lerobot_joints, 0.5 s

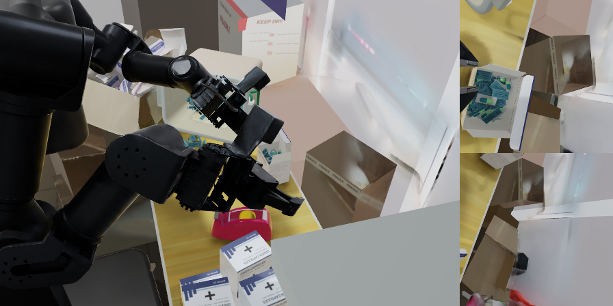R joints 22 -9 -24 -153 15 72 51, 356 -332 296, 78 20 -59, 26 -97 1, 107. L joints -23 13 -50 -93 79 30 77, 453 10 132, 56 9 -82, 15 -99 0, 21. Camera 55 -836 877, 27 71 -65, 93 -36 0
{"right_j1.pos": 22.0, "right_j2.pos": -9.0, "right_j3.pos": -23.5, "right_j4.pos": -152.7, "right_j5.pos": 14.8, "right_j6.pos": 72.3, "right_j7.pos": 50.8, "right_grip.pos": 100, "left_j1.pos": -23.0, "left_j2.pos": 12.7, "left_j3.pos": -50.5, "left_j4.pos": -93.0, "left_j5.pos": 79.2, "left_j6.pos": 29.7, "left_j7.pos": 77.5, "left_grip.pos": 20}

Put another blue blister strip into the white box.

{"right_j1.pos": 22.0, "right_j2.pos": -9.0, "right_j3.pos": -23.5, "right_j4.pos": -152.7, "right_j5.pos": 14.8, "right_j6.pos": 72.3, "right_j7.pos": 50.8, "right_grip.pos": 100, "left_j1.pos": -15.0, "left_j2.pos": 13.3, "left_j3.pos": -48.2, "left_j4.pos": -92.9, "left_j5.pos": 74.5, "left_j6.pos": 17.9, "left_j7.pos": 80.2, "left_grip.pos": 20}
